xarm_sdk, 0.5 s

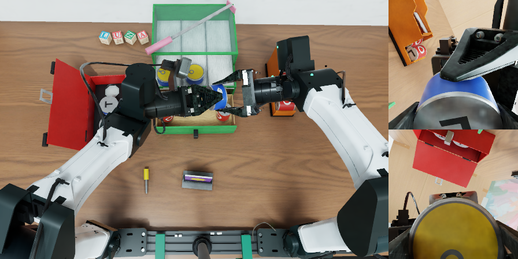R 342 -34 236, 4 92 -39, -90 -14 -42, 60. L 338 -17 240, 26 -94 -21, -37 -30 88, 60. Camera 72 39 785, 32 -2 -95, 0 -100 3
right.set_servo_cartesian([342.0, -34.0, 236.2, -132.9, 54.8, -39.6])
right.set_gripper_position(541)
left.set_servo_cartesian([337.7, -16.9, 240.0, 103.4, -25.0, 9.7])
left.set_gripper_position(541)

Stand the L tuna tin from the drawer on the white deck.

right.set_servo_cartesian([341.8, -33.8, 237.1, -133.1, 54.9, -39.8])
right.set_gripper_position(171)
left.set_servo_cartesian([338.0, -13.0, 242.8, 103.2, -25.6, 9.9])
left.set_gripper_position(765)
